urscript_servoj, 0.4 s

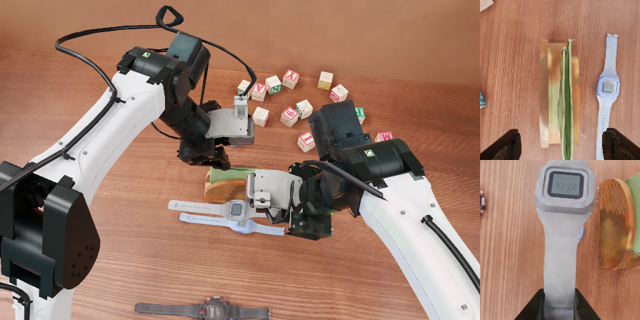R joints 20 93 80 -61 -22 -71, 305 -69 188, 9 44 -89, 99 4 12, 16. L joints -18 126 115 -70 28 67, 420 37 161, 2 -50 -87, -100 -5 1, 47. Camera 40 -17 805, 50 3 -87, 10 -99 2
servoj([0.3453, 1.6204, 1.3902, -1.0700, -0.3908, -1.2414]) # right
rq_move(209) # right
servoj([-0.3063, 2.1960, 2.0152, -1.2152, 0.4856, 1.1696]) # left
rq_move(122) # left

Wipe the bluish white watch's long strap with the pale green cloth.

rq_move(255) # right
servoj([-0.3103, 2.2058, 2.0177, -1.2152, 0.4856, 1.1583]) # left
rq_move(121) # left
